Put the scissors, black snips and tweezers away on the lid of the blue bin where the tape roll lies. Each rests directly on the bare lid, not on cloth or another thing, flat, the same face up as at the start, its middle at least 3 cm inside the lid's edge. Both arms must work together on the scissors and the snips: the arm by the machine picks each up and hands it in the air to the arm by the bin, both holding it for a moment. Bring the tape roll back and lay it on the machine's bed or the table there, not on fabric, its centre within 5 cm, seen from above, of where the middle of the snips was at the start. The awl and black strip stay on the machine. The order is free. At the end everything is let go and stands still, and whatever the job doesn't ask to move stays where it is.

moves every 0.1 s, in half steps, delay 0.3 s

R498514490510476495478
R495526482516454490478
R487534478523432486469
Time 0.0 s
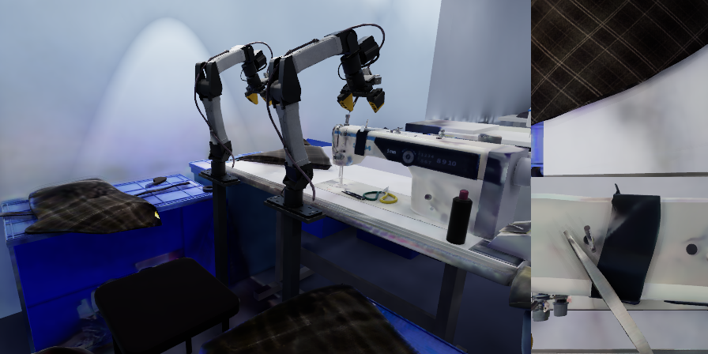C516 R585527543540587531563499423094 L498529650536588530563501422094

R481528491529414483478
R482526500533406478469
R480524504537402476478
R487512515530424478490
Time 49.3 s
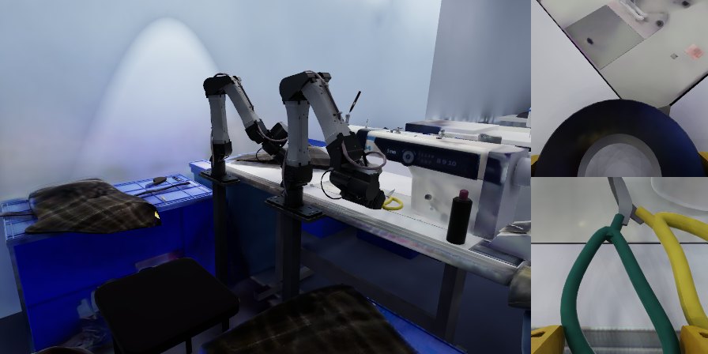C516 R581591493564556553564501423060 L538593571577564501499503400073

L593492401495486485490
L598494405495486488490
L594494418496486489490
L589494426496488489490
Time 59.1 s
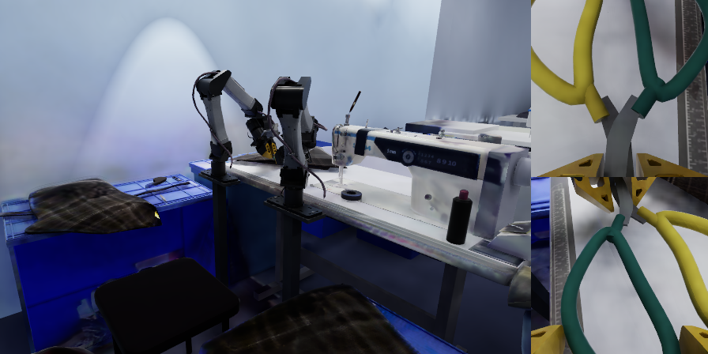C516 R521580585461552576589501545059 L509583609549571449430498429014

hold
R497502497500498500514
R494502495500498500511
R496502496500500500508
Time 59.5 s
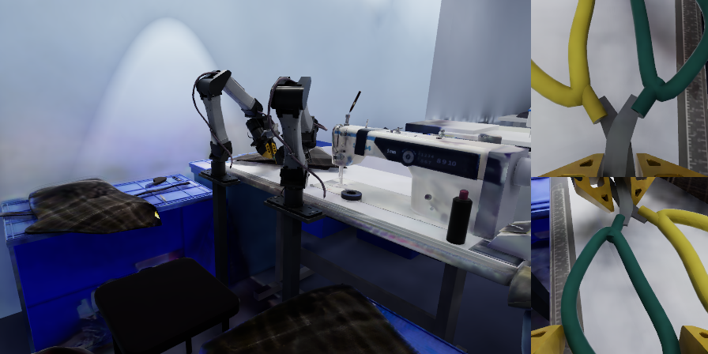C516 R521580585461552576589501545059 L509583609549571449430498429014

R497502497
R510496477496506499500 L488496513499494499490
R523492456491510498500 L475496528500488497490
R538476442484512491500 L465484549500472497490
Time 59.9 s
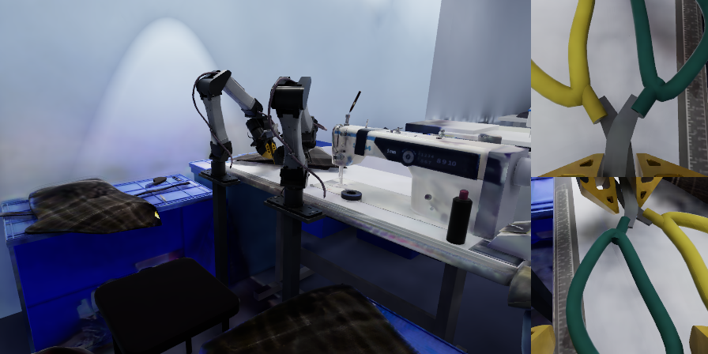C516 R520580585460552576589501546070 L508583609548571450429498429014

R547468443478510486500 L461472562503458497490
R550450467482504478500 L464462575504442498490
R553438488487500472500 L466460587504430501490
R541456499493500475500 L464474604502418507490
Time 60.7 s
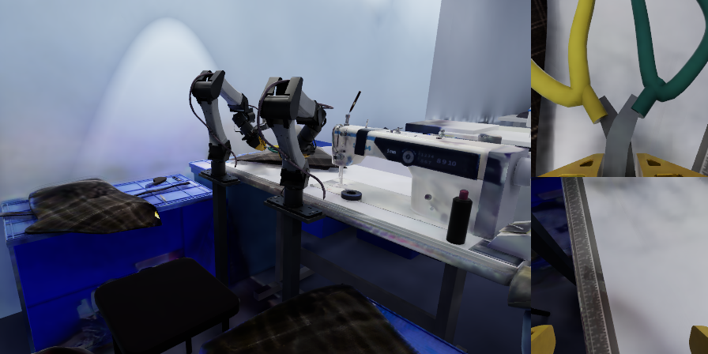C516 R526574572466569564590503544070 L498577631566573482472501404014

R517494502498508496500 L420494624493404505490
R513492503500506494500 L407490618493402502490
R509494502 L401488612494402498490
R504496501 L390484606495402493490
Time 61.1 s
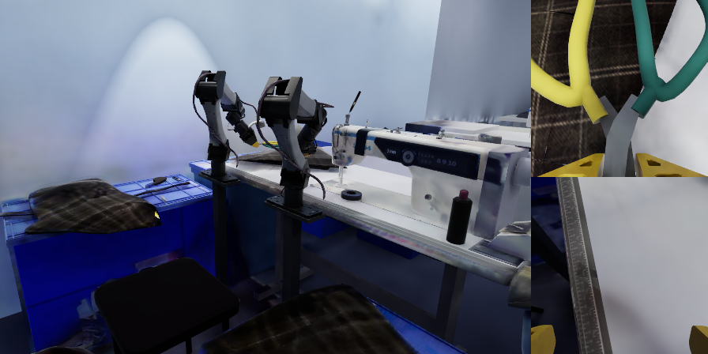C516 R527574572468570564590501543070 L489578652564576514519502402014

L383482599497402492490
L371486594498406490490
L363488592499410489490
L350498592499418492490
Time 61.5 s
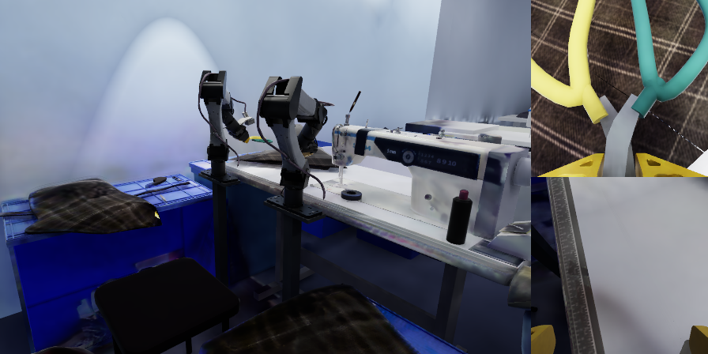C516 R528574572471571564591499542070 L473575669551574544563503422014

L343502593500426494490
L334506594503434497490
L327508590504440501490
L320516574504444501490
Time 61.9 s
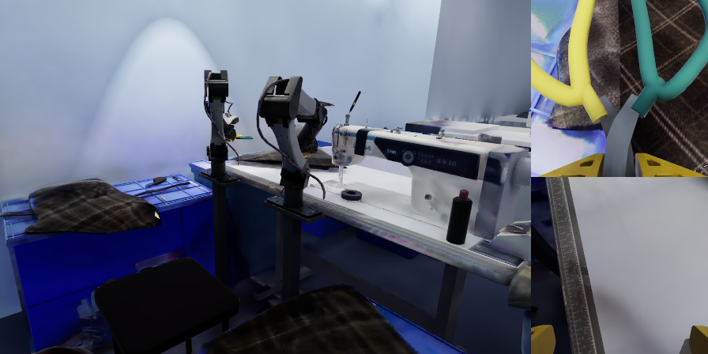C516 R528574572471571564591500541070 L452578682532574560589498454014

L318522561503446503490
L314528544504448504490
L315532534504450504490
L314536517504450504490
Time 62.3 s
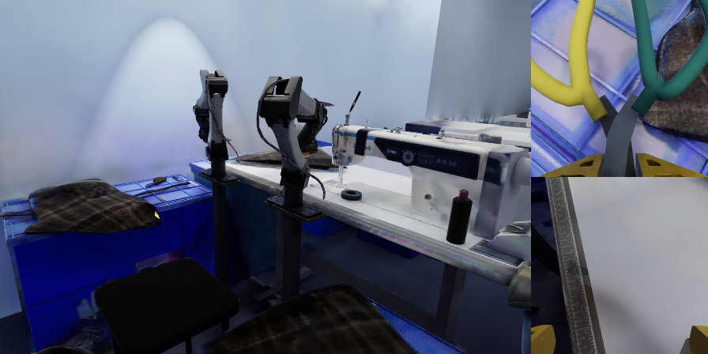C516 R528574572471571564591500541070 L426585694515574566598497482014

L313540506504450504490
L314544490504450504490
L316548479503452505490
L321554464503452505490
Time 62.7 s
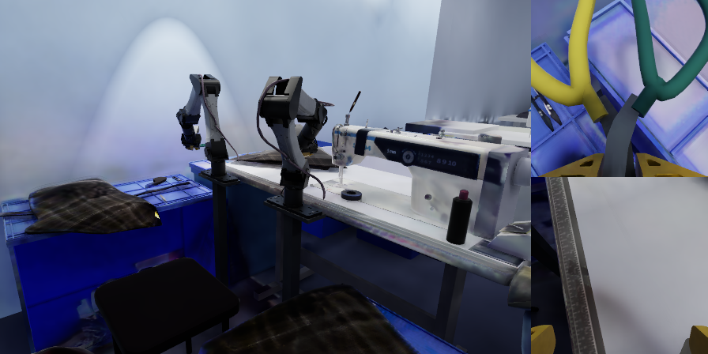C516 R528574572471571564591500541070 L399595696498574567600497506014

L324556454503452505490
L332562440503454505490
L335564429503454505490
L343568418503454505490
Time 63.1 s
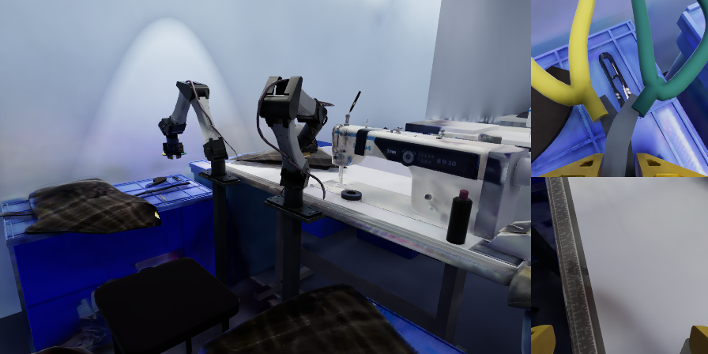C516 R528574572471571564591500541070 L373607691483574565596497529014

L350570410502454507490
L373574417500460506490
L390576425500464506490
L422572450502474504490
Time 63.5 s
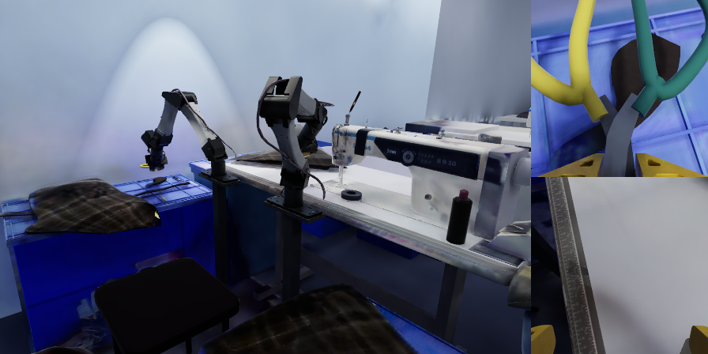C516 R528574572471571564591500541070 L351621678469574560587498549014

L444568467502480504490
L459552483502486504490
L465540491502490507490
L464516492502490507490
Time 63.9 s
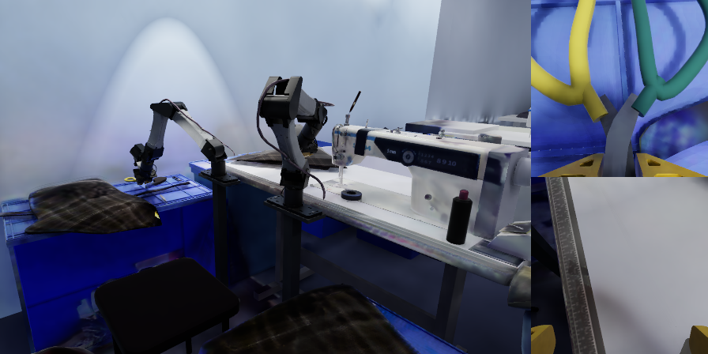C516 R528574572471571564591500541070 L341636669462574555581498559014

L468506491500490506490
L475506486500490503490
L475506486500490503490
L475506486500490503490
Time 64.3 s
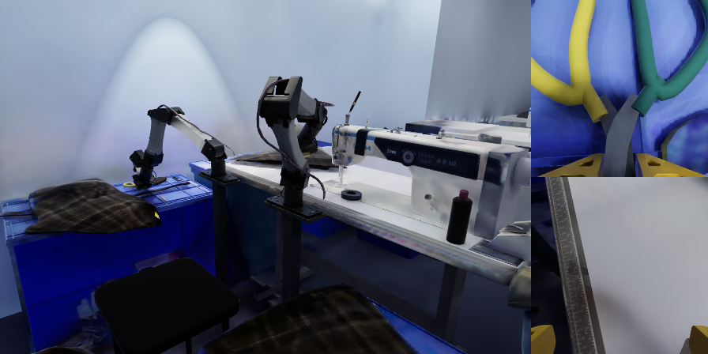C516 R528574572471571564591500541070 L339640670460573556581498559014

L476506484499490501490
L481506486499490501490
L486506485499492501490
L494506489
L497506492
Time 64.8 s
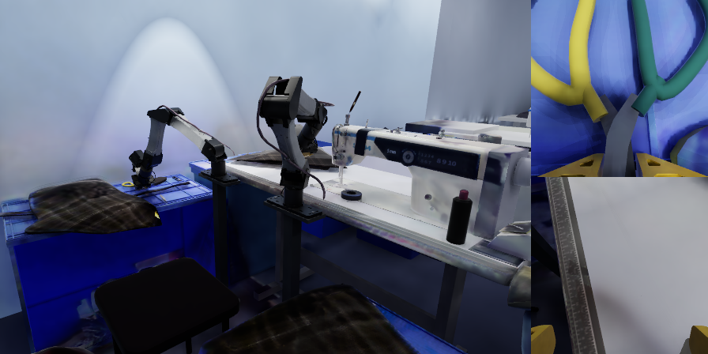C516 R528574572471571564591500541070 L337640670459572556579498561014

L500506494
L501506496
L501506496
L503506497
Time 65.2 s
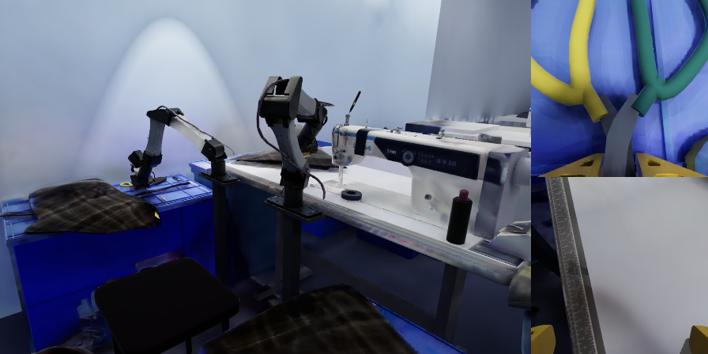C516 R528574572471571564591500541070 L336640669457572555578499562014

L503506497
L503506497
L503506497
L503506497
L503504497
L503506497
L503504497
L503504497499500499517
L503504497499500499516
L503506497499500499513
L504504498
L504504498
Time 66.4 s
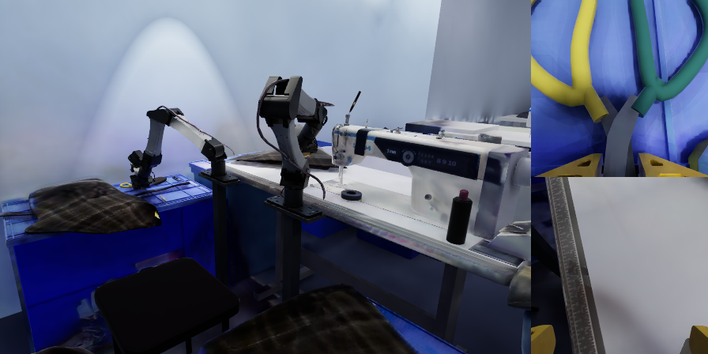C516 R528574572471571564591500541070 L336640669457571555578500563029

L504504498
L504490498
L504474498
L504450498
L503426500
L511402515501506501500
L515376537505512507500
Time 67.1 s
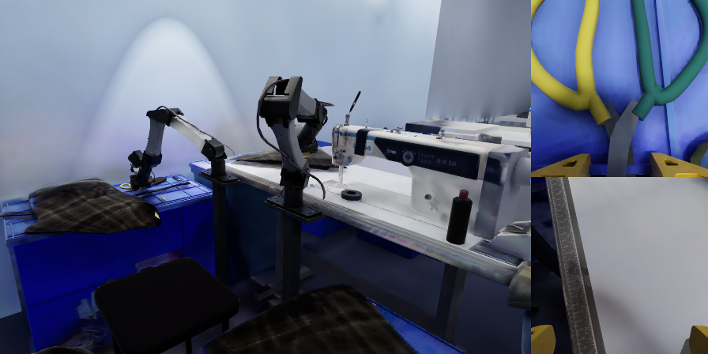C516 R528574572471571564591500541070 L336640668458573554578499563029

L531350573509522514500
L549338599511530518500
L587342622511540515500
L611352628508546512500
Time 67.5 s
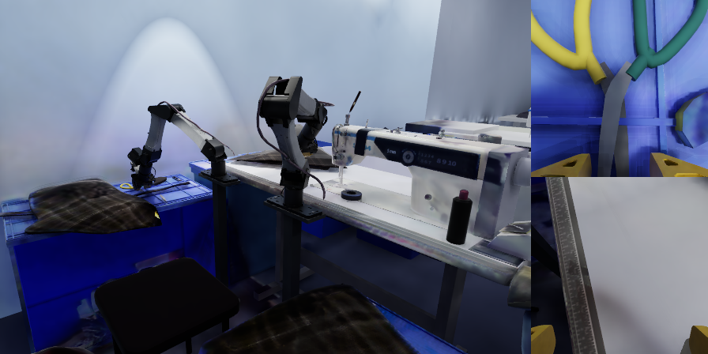C516 R528574572471571564591500541070 L341634665463579549577497564029

L628358615508548509500
L631358608509548511500
L639358593512548511500
L647362584512548511500
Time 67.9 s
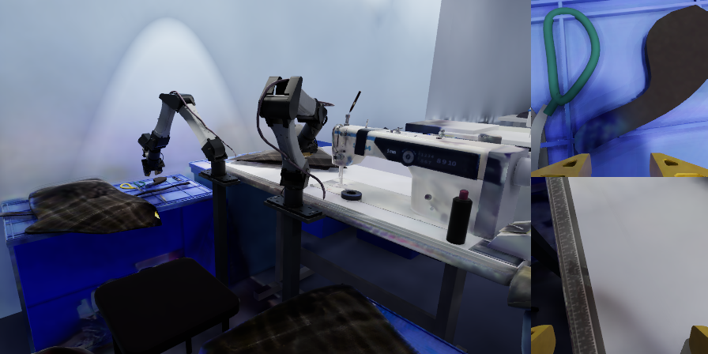C516 R528574572471571564591500541070 L357620680473580553587497548029

L657368570512550508500
L662372561512550508500
L669378545513550506500
L672380535514552505500
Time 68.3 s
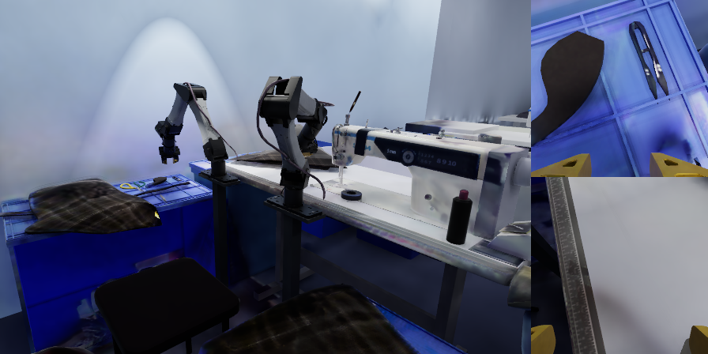C516 R528574572471571564591500541070 L379606691485582555596498529029

R507502528494512500491 L675386516513552503500
R513504554490522499491 L676392506513554503500
R524508591483542498482 L678398489514554502500
R535518606474558499486 L677404475514554502500
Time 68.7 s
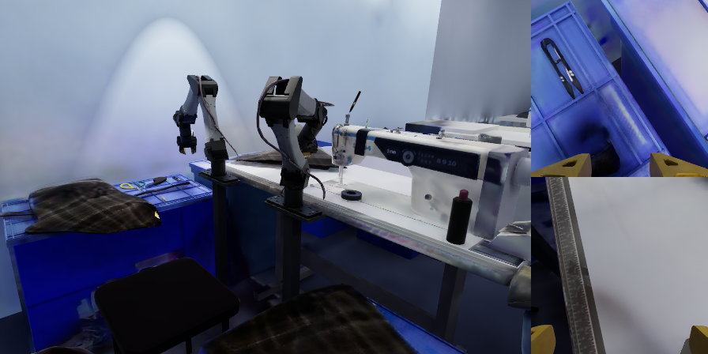C516 R528573573471571565591500541065 L405594694498584555600498506029

R548522617471568496482 L674412457513554501500
R560522622473574495487 L671418448514554499500
R574520621477568493488 L671432445513552498500
R584520617481562494494 L671446445511548499500
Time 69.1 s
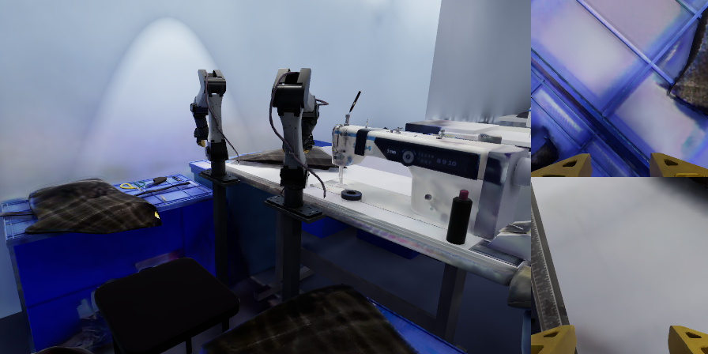C516 R530574590481577561597503526041 L431585688511585551598498481029

R595522610484550494500 L671462454508542499500
R597524604487540494500 L666474460506532500500
R601526603488532495500 L662484467503522500500
R607526600490530496500 L660488467501516499500
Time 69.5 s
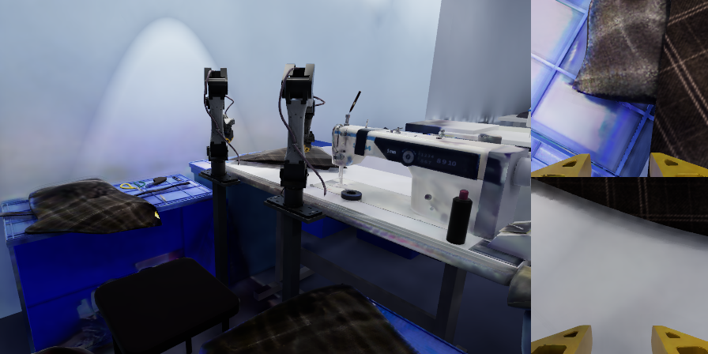C516 R540577612498584555600503499030 L457579680524586546590499456029

R604528600490528496500 L657490473501514499500
R600530599491526498500 L658490482501512499500
R589540589493522496500 L661480490503512497500
R583550578493520496500 L665470494507512493500
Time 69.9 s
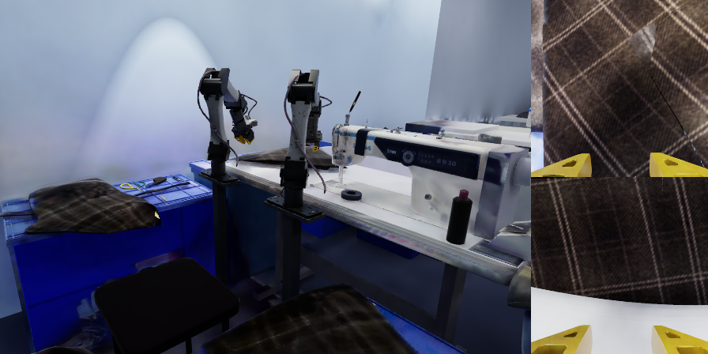C516 R555580631505587549599503486030 L484582673527589537581500442029

R566564555493516496500 L651478495508510491500
R554572542496512496500 L637490493505508491500
R540570522496510496500 L606504495506504490500
R531566514496508496500 L586512499508502488500
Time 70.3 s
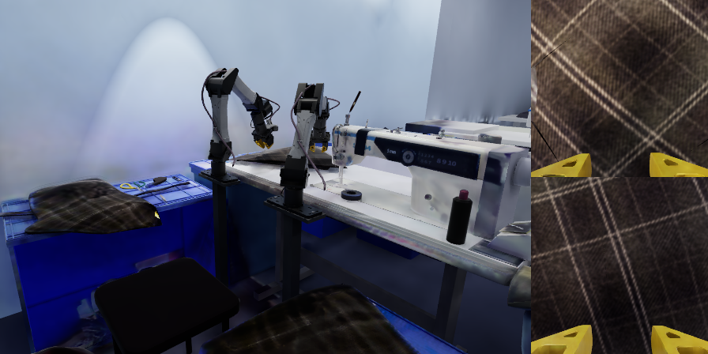C516 R566585646508588547598503478030 L508585670526591531575501434029

R524552506496508496500 L559512499508502488500
R520542502496508496500 L544512499506502490500
R518530497497506495500 L532502494505502488500
R518522497498506496500 L522506487502504491500
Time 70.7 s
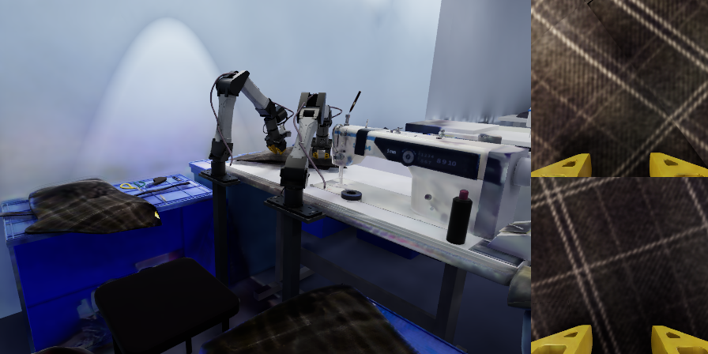C516 R569594650508588546597503477030 L520593670526592531574502433029

R517524493496506496500 L516506482500504494500
R516526490494506498500 L511504478498506496500
R515526492494506498500 L513504477498506496500
R515526492496506496500 L513504477498506496500
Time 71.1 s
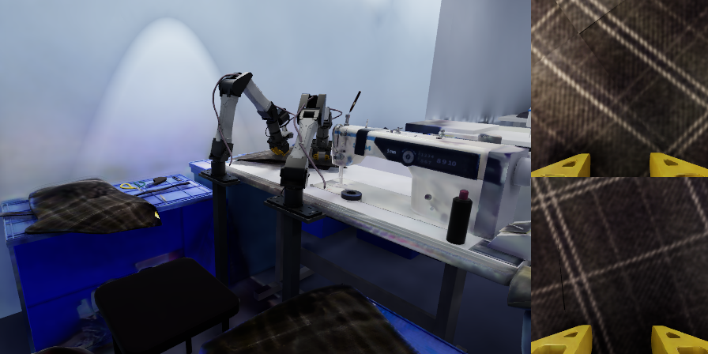C516 R570594651509588547597503477030 L522594672528589535575502434029

R512524492496506496500 L513504477497506497500
R508522491494506498500 L511502475497506497500
R504522490494504500500 L510502477496504496500
R501520490494502500500 L509502478496504496500
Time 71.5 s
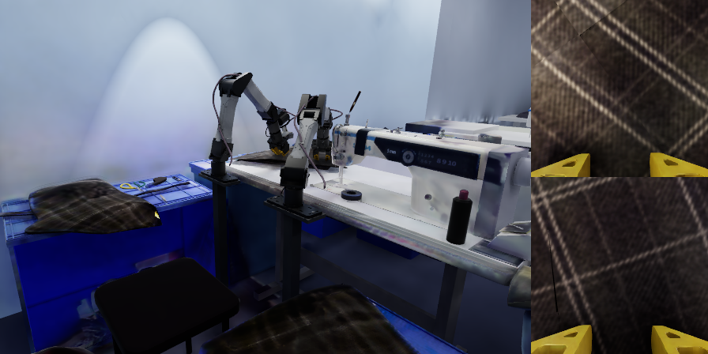C516 R571595651511587547597501476030 L522594672528589535575503434029

R499518492 L509500478494504495500
R499516492 L509500478494506495500
R499516492 L507500480494506495500
R498514493 L509500478493506496500
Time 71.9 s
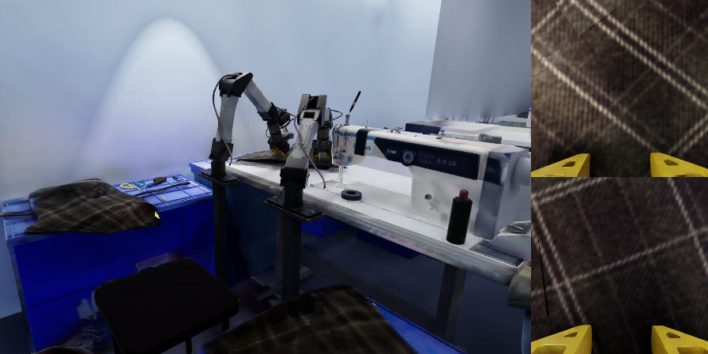C516 R572595651512588547597501475030 L522594672528589536575504434029

R498514493 L507500480493506496500
R498514493 L507498480493506496500
R496514496 L506500484493506496500
R493512499496502502500 L505498488493508496500
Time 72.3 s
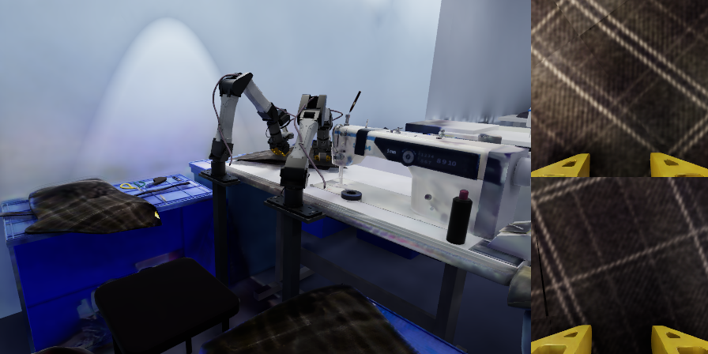C516 R572596651512588547597501474030 L522594672528589537575504434029

R486510504496506502500 L500498500493510496500
R481508510496508502500 L495498509493514496500
R474506517497510500500 L493496520493516496500
R469506523499512499500 L488496532496518496500
R459506528499512501500 L483496546499516499500
R451504531500510503500 L479498551500516500500
R447502533500508503500 L475500553500514503500
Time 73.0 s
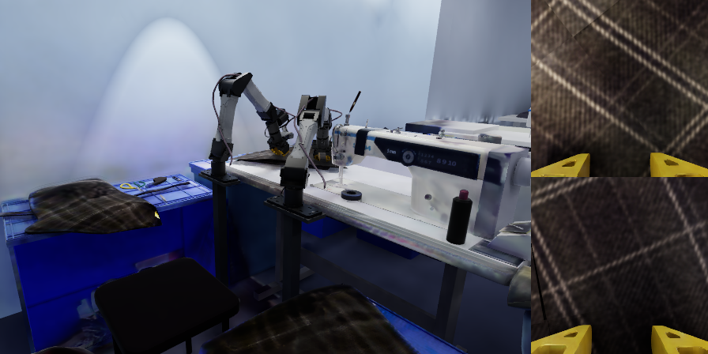C516 R572596651515588544595500468030 L522594673533589532571499429029

R445502532502508504500 L473500551502514504500
R452502527 L477500541502510504500
R453500526502502504500 L478498540503508505500
R455500524500500506500 L480498535502508504500
